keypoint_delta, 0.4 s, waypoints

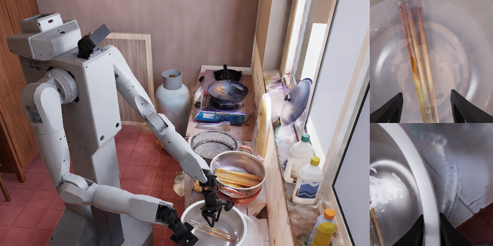R 29 1272 888, 49 86 -13, -71 31 -64, 17. L 138 1264 1010, 15 89 -42, -51 -29 -81, 53. Base. Head 18 54. Camera 1358, 0 56 83, 100 0 0

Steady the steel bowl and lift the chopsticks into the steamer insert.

R500499502496502496505498504 L499535499501500497503502506
